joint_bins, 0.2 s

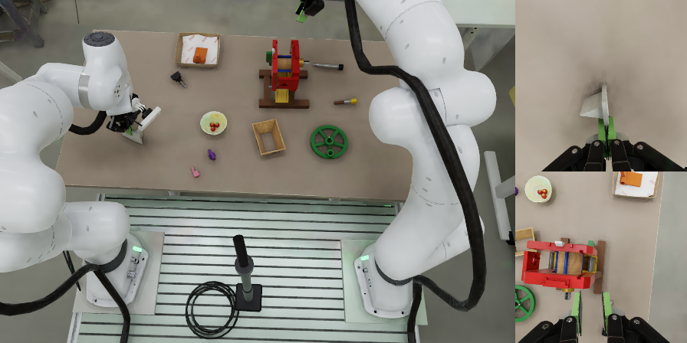R joints 27 24 -13 -70 28 91 -81, 613 -116 266, -15 34 -93, 99 13 -11, 26. L joints 5 -21 -11 -155 -1 125 111, 343 386 46, -16 7 -98, -90 41 18, 6. Camera -204 -17 1076, 38 0 -92, 4 -100 1

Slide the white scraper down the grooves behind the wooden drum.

128 128 128 128 128 128 128 74 128 120 129 133 127 115 129 0
